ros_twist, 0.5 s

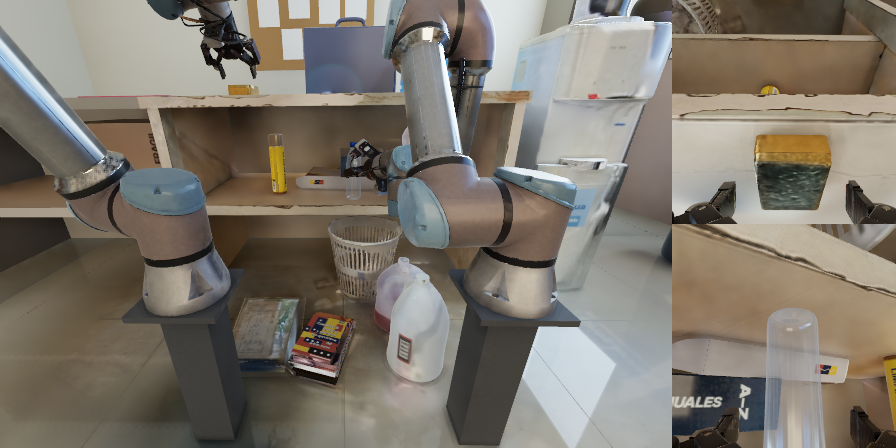R 569 -47 104, 86 40 -31, -42 91 1, 88. L 494 316 415, 65 0 -76, 0 100 0, 87. Camera -461 3 333, 92 3 -38, 2 -100 -1

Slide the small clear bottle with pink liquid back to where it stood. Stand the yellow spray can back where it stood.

right_twist: {linear: {x: -0.034, y: -0.018, z: 0.003}, angular: {x: 0.00, y: 0.00, z: 0.00}}
right_gripper: {position: 0.088}
left_twist: {linear: {x: -0.059, y: -0.008, z: -0.009}, angular: {x: 0.00, y: -0.06, z: 0.01}}
left_gripper: {position: 0.088}
